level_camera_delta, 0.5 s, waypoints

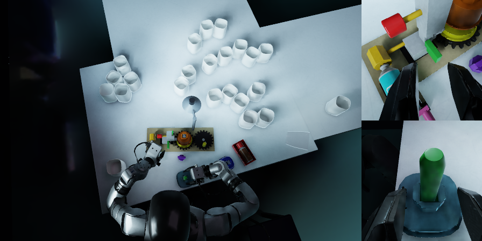R 24 1105 97, -84 50 -21, -25 0 97, 51. L -100 1054 221, 41 64 65, 84 0 -54, 30. Camera 1150, 0 94 33, 100 0 0

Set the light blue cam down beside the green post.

R496513496500500499449 L500500500500500500499
